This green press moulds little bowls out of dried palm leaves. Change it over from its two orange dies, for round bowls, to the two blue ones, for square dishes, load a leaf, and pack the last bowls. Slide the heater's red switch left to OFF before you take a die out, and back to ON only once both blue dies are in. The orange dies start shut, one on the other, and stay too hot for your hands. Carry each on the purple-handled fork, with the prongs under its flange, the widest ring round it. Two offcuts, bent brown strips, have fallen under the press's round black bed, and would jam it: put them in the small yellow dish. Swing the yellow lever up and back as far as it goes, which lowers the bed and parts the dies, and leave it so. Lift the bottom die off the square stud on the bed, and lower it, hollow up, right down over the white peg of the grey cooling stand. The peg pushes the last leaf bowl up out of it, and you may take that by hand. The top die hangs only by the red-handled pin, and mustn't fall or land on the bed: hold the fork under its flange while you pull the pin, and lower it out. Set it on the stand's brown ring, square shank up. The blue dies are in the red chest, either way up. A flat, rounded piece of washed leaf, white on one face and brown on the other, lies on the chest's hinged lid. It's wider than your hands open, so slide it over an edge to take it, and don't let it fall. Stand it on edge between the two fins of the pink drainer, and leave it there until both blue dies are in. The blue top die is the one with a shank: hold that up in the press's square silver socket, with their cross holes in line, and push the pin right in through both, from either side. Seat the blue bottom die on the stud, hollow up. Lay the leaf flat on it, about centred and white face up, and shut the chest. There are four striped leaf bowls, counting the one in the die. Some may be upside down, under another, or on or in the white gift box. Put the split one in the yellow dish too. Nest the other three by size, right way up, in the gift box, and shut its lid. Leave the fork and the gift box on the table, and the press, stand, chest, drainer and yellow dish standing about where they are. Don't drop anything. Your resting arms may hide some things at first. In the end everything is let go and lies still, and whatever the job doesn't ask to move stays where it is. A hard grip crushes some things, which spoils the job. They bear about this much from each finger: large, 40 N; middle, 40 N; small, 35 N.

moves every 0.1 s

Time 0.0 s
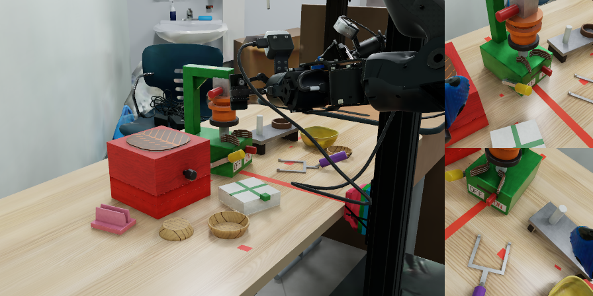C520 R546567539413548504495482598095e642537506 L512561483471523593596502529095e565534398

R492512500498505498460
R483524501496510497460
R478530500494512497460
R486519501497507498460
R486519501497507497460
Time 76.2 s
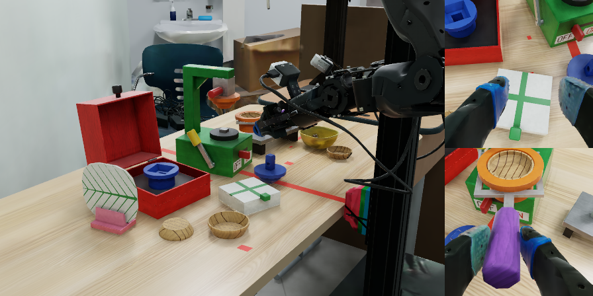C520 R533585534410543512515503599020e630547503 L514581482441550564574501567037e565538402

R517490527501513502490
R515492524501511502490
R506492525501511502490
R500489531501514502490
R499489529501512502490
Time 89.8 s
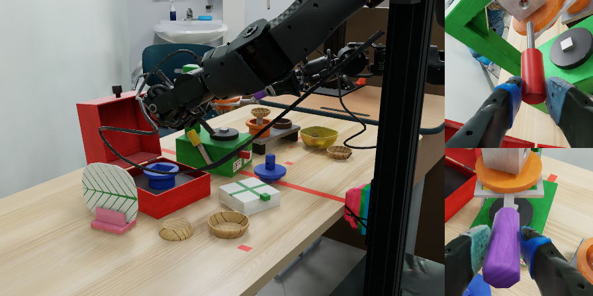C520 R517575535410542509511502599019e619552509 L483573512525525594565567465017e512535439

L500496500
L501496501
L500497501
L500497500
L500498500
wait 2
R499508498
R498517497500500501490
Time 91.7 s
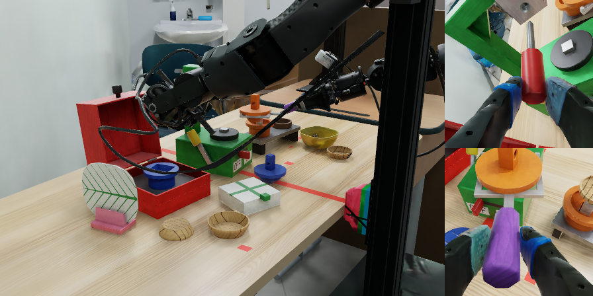C520 R536582538410540514517503599020e633545506 L483573512525524594565568466017e512535439

R521489531501508499490
R514494520501505499490
R512494520500506499490
R515492526499507499490
R518490534501509499490
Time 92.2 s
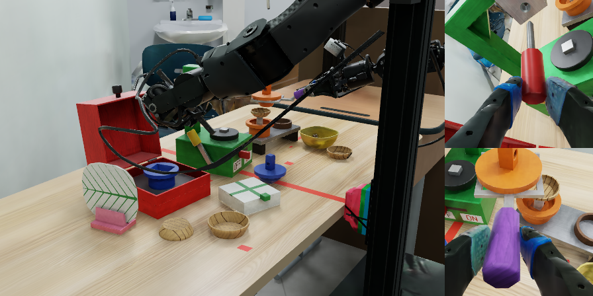C520 R543577552412540526529502596020e637542508 L483573512525524594565568466017e512535439

R513494524501506499490
R512500524500506499490
R514504529500508499490
R517507536500510499490e495503502
R512504525500506500490
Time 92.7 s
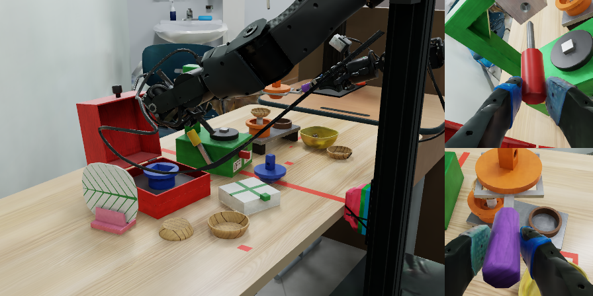C520 R550577566416541537541501591020e636542509 L483573512525524594565568466017e512535439

R509514519500505500490
R508524516499504500490
R510529516499505498490
R508525512499504499490
R503515507
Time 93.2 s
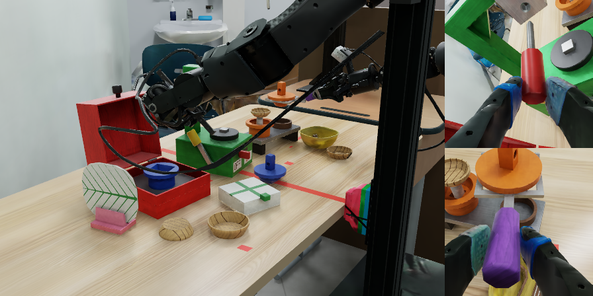C520 R554586574419540543547501588020e633544511 L483573512525524594565568466017e512535439

R502513504
R501513502499501500490
R502514501
R502512501
R501510501
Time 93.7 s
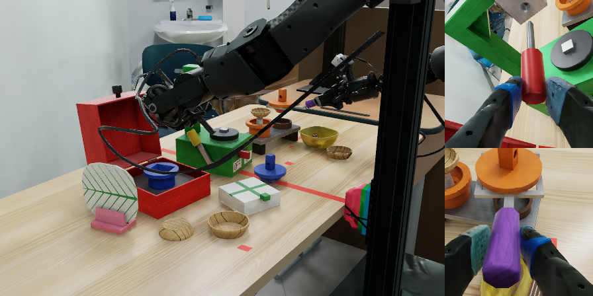C520 R554591575420540544548501588020e631546512 L483573512525524594565568466017e512535439

R501510501
R501510500
R501510500
R500507500
R500505499
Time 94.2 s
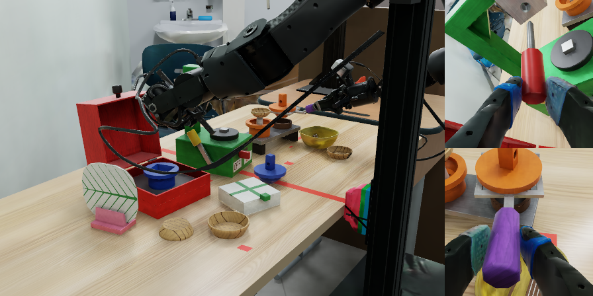C520 R555594576420540544548501587020e629546513 L483573512525524594565568466017e512535439

R500503499
R500502499
R500502499
R500502499
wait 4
R500506500
